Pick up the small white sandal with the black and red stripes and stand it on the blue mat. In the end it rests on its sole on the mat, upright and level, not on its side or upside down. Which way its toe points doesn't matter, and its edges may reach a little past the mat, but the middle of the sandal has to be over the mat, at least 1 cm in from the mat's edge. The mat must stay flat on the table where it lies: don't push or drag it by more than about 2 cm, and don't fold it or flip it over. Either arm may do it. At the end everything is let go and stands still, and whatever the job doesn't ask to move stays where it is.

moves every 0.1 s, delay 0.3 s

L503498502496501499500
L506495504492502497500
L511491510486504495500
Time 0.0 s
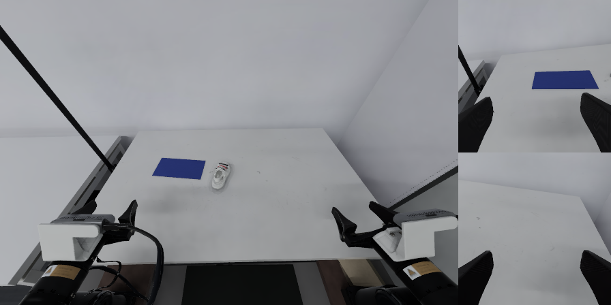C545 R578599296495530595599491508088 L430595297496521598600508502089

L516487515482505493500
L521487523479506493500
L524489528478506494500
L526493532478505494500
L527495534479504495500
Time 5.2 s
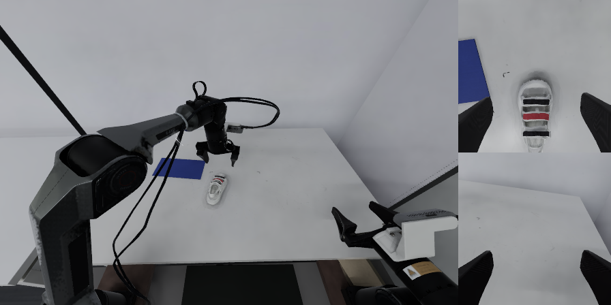C545 R578599296495530595599491508088 L492611346506599509598496480089

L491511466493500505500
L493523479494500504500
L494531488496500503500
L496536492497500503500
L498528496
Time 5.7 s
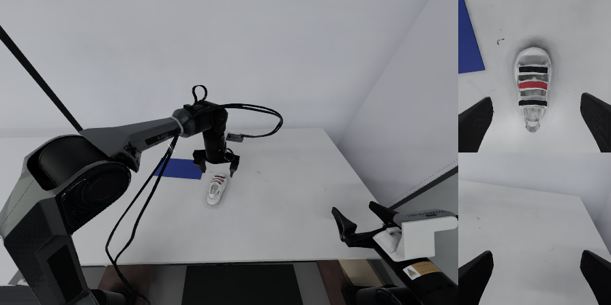C545 R578599296495530595599491508088 L490612334501600502598499480089

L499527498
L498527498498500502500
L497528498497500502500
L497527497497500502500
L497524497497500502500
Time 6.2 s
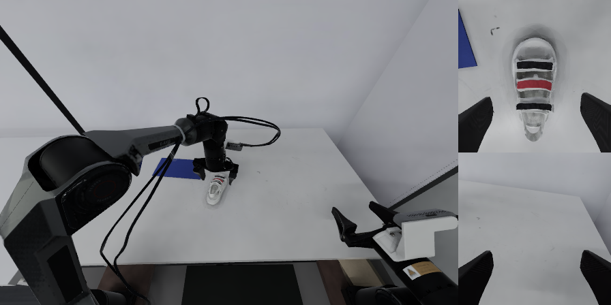C545 R578599296495530595599491508088 L490619332500600501598500480089

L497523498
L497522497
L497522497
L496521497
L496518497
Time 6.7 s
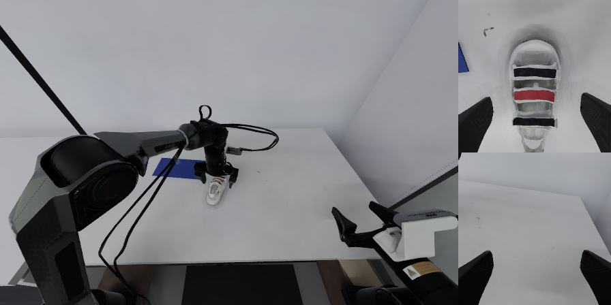C545 R578599296495530595599491508088 L490624332500600500598500480089

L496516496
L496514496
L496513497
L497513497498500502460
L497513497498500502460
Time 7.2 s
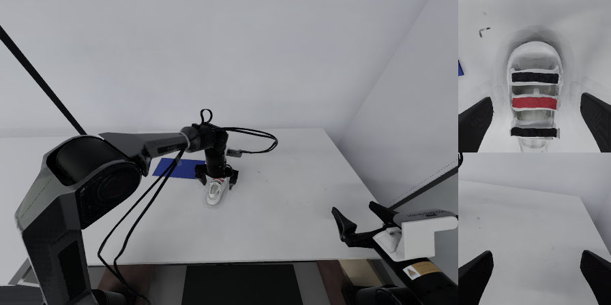C545 R578599296495530595599491508088 L490626332500600500598500480089

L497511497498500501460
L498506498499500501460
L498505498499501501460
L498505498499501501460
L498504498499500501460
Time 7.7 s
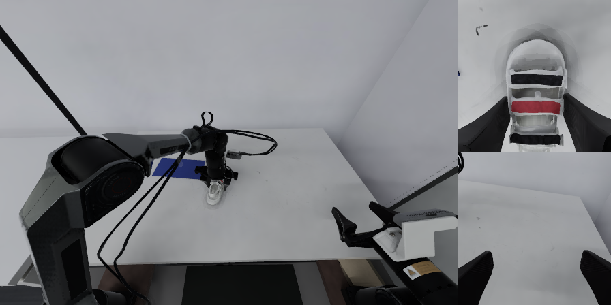C545 R578599296495530595599491508088 L490628332500600499598500480052

L498504498
L498504498
L498504498
L498504499
L498504498
L498504498
L498504499
L498504499
L497492501
L496480503500500500490
L482469511
L471459520
L462462527
L460471528
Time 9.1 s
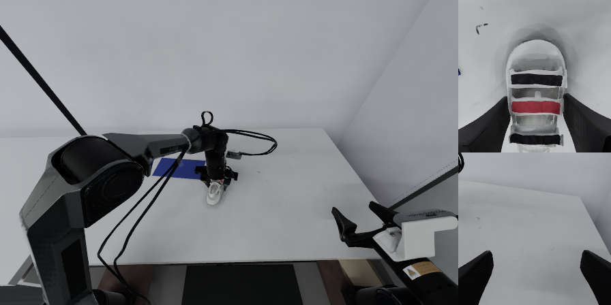C545 R578599296495530595599491508088 L488627332499600498598501479052

L464479524
L465483523
L465485524
L466488523
L465491523
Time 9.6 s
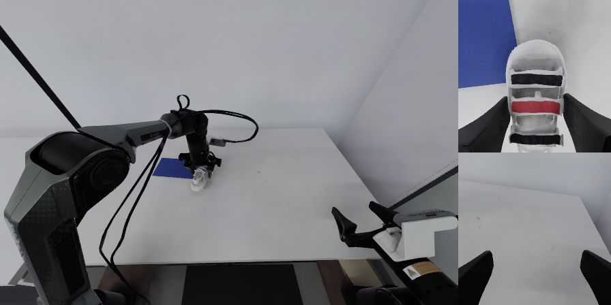C545 R578599296495530595599491508088 L473620342499600498598500480052

L466492523
L469491522
L478490516
L483493512
L485495510
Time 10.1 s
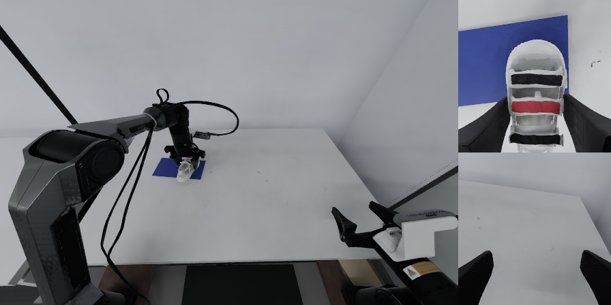C545 R578599296495530595599491508088 L460620350499600498598500480052

L487496510
L488495510501500500490
L490493510
L492492509
L492492508
